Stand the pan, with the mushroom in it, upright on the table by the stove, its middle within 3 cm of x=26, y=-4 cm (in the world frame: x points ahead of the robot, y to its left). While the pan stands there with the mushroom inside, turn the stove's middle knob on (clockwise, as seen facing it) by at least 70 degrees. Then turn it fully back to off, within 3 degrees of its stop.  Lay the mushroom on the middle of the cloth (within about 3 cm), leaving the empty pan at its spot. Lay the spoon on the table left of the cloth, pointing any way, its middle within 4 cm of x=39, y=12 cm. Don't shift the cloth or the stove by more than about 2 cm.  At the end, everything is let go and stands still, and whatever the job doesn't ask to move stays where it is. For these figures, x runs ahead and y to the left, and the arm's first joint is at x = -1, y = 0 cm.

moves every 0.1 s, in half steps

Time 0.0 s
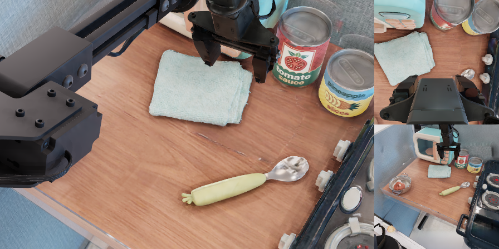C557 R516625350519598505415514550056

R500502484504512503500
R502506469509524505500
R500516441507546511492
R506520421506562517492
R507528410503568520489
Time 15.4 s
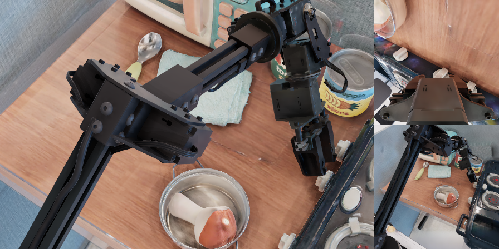C557 R538643328520570432453446430038

R507518491
R505522491
R499524490
R497514494
R498506498
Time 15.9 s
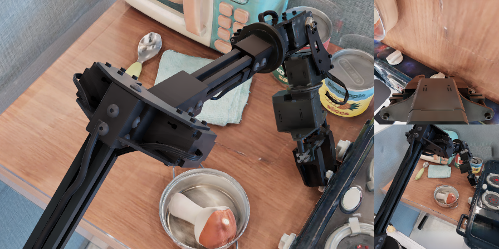C557 R539647326520570432453446430038

R498502500500500502494
R498504498500502502494
R500502500500500500488
R500500500500500500488
R498502498500500502488
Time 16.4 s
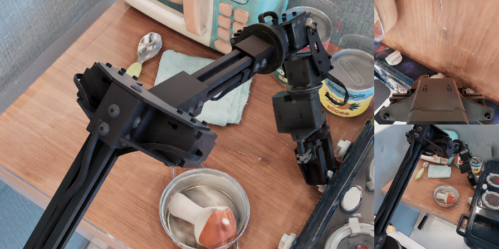C557 R539647326520570432453446430026

R498500500500500502488
R500500500500500500494
R500500500500500500494
R500500500500500500494
R500500500500500500504
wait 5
R498496502513502492500
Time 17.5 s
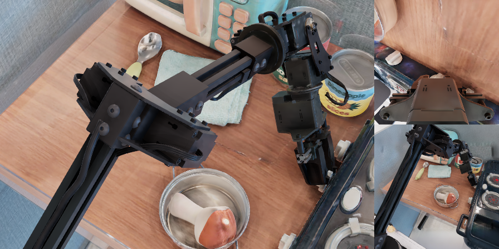C557 R539647326521571433453447430026

R499492504526502486500
R502492502535500475500
R504492501542498468500
R502494502552498465500
R501494504558498462500
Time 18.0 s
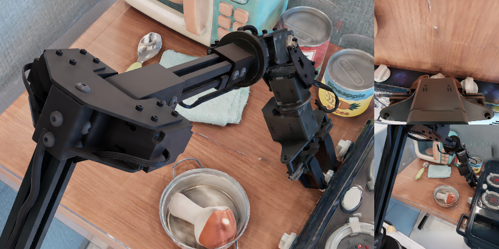C557 R540647327540583461444489418026

R500492502559498460500
R498492502560498462500
R498494502558498464500
R498494500556498465500
R498494500548496468500
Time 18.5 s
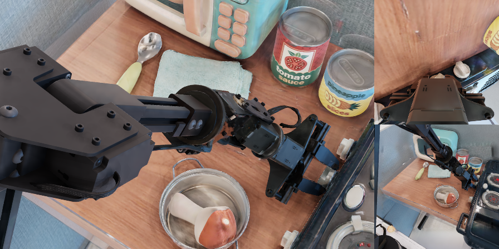C557 R541647328568573500450547428026

R498496498543496470500
R498504496531496478500
R496510497520496485500
R498504498511498491500
hold
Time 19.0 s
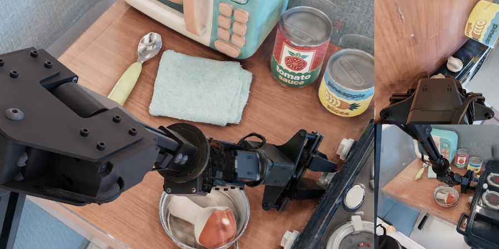C557 R540647328580556521462574445026

hold
hold
R499494508489498506500
R500488516479500513500
R500492516469498522500
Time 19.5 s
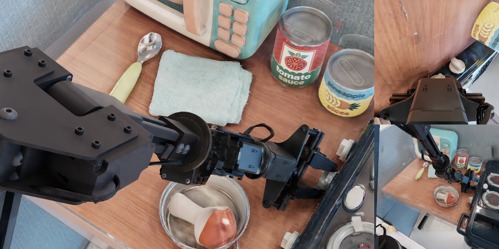C557 R540647327576564512457563435026

R500500512460500531500
R500498512454500536500
R500498512450500537500
R499500510445502539500
R499500508441504542500
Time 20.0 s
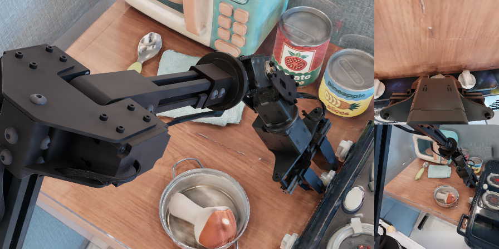C557 R540647327548583472446504416026

R497502506445504539500
R497502506446502537500
R497502506450502535500
R499502506453502530500
R501500506465502523500
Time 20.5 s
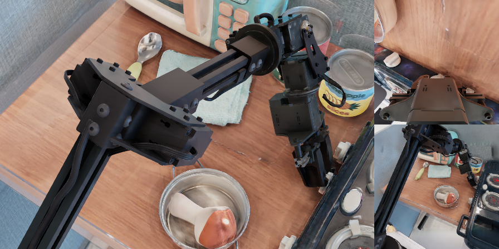C557 R539647326521571433453447429025

R501500506474502515500
R499500506485500508500
R501500504
R501500504500498500514
R501500504500498502510
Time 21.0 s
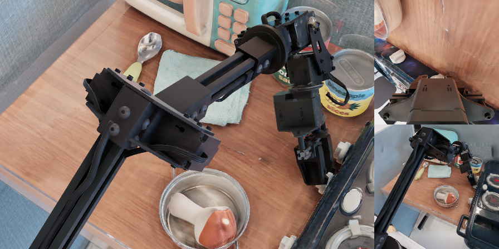C557 R539647326516566427454439435029

R499498506500498500505
R499498506
R501498506
R502498504
R501498504
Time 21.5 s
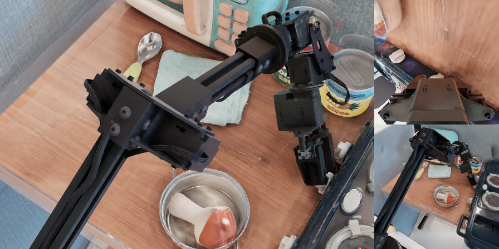C557 R539647326517566427455439435035

hold
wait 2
R501478506
R499456510502500500500
R481444523516504500500
R459440527526508501500
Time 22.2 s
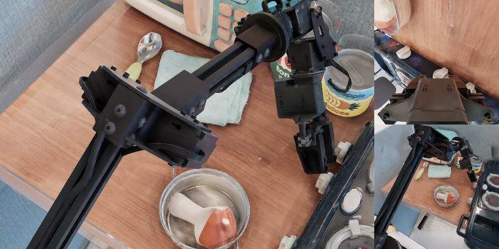C557 R537641329515569429454441433035

R444436521556516499500
R435446510582522497500
R419454482581520500500
R408460456569520503500
R405480440551516507500
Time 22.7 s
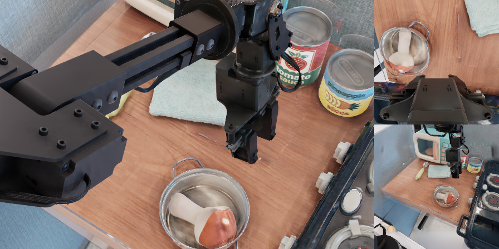C557 R519633329506597475446482418035

R411490435541512507500
R431508446531510506500
R446520459523508505500
R471528476512506502500
R486534486504504503500
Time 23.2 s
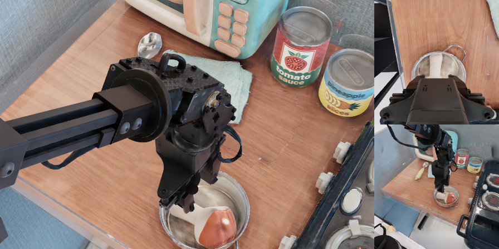C557 R503637318500600499440499420035

R498520496
R497508494
R497504494
R498504498
R498504496
R499504494
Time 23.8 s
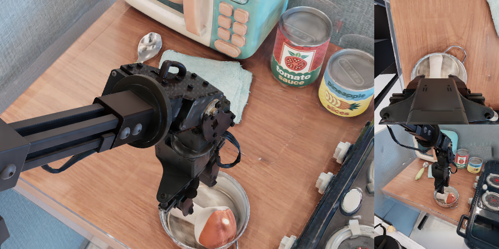C557 R503638318500600500440500420035

hold
hold
hold
hold
R500518500
R500536502500498500500
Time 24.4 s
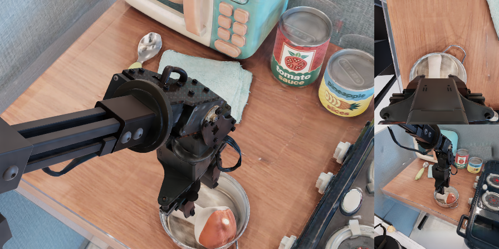C557 R503639318501600501439502421035

R498548498
R496552497
R496546497
R496538497
R498520500498498500494
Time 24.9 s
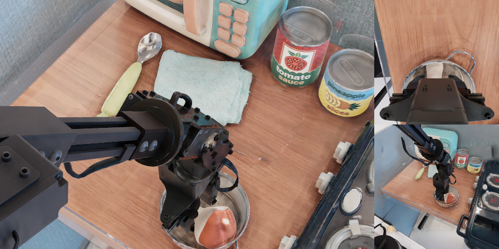C557 R503650318500600501440501420034

R498508498498498500494
R500502500500500500488
R498502500498498500488
R498502500498500500488
R500502500500500500489
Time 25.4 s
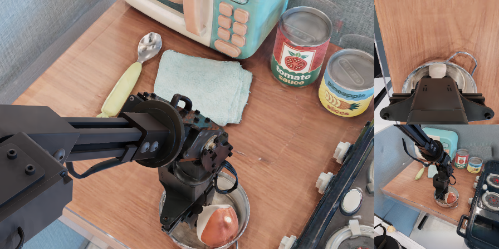C557 R503650318500600501440501420016

R500502500500500500491
R498502500498498500492
R500500500500498500495
R498500500500500502495
R500500500500500500504
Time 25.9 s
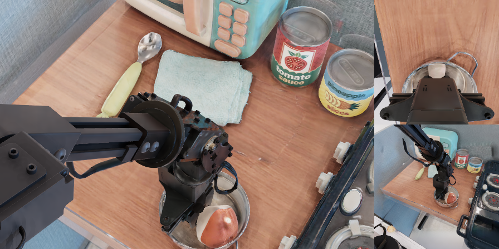C557 R503650318500600500440500420014

hold
hold
hold
R506478511
R511454523502498498500
R509430519503498496500
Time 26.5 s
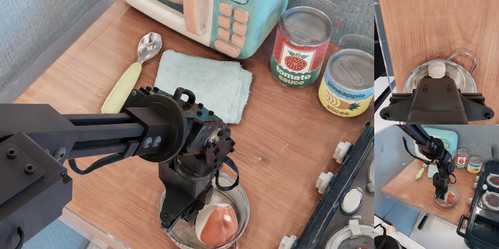C557 R503647318497600498440496420014

R506412513505496493500
R500432544503470496500
R496458577502446498500
R493482604500430498500
R493498614500424500500
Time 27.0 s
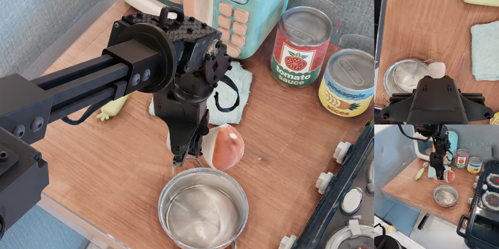C557 R503635334500600501477500403014

R491504620500422500500
R491504620498424500500
R492514610498430500500
R493526600500438500500
R491548558498466500500
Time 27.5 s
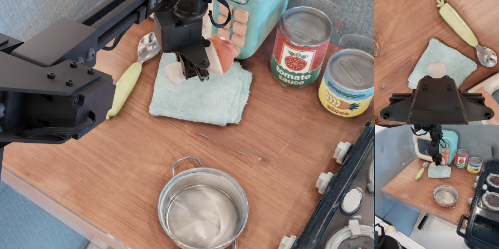C557 R501639360500600500537500407014

R492564519498490502500
R497550504
R501530504
R502514502502500498525
R500504500502500500525
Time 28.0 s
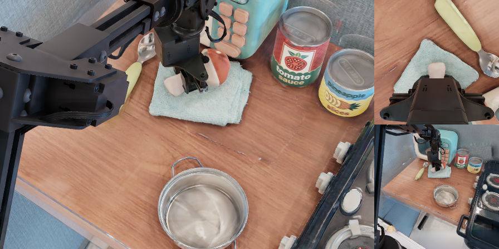C557 R501648362500600500540500408030

R500500500500500500515
hold
hold
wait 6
R500470502502500500500
R503442506504500498500
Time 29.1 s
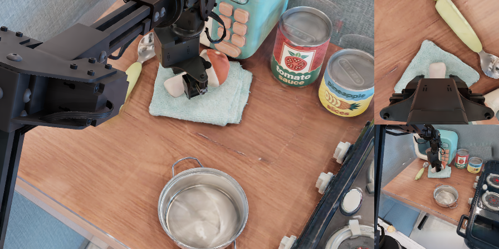C557 R501647361499600499540499408038

R502426502
R503408506
R502424504
R502444504
R500468502
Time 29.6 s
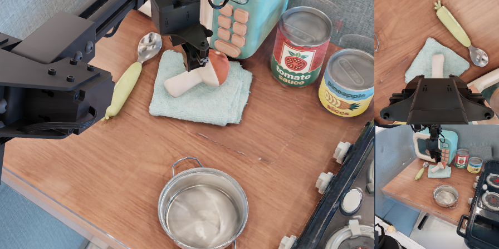C557 R501633361499600499540499408038

R502480504
R500486502
R500488500
R500490502
R500488502
R500490502
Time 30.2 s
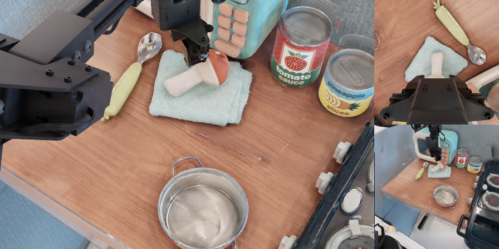C557 R501632361499600500540500408038

R500496500
hold
hold
hold
hold
